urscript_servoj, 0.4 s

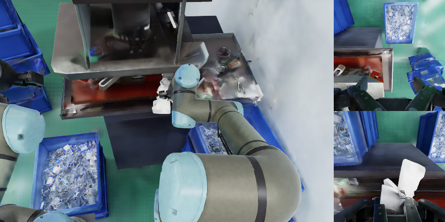R joints 79 -98 134 -151 -86 -9, 477 -188 171, 41 0 -91, 0 100 0, 29. L joints 71 -127 112 -103 -83 -15, 372 297 440, 47 -3 -88, 2 100 -2, 88. Camera -113 5 995, 53 -16 -83, -17 -98 8
servoj([1.3834, -1.7038, 2.3417, -2.6328, -1.4990, -0.1652]) # right
rq_move(170) # right
servoj([1.2448, -2.2137, 1.9552, -1.7991, -1.4527, -0.2702]) # left
rq_move(0) # left

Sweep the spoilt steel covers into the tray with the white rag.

servoj([1.3312, -1.6968, 2.3382, -2.6314, -1.4778, -0.2133]) # right
rq_move(255) # right
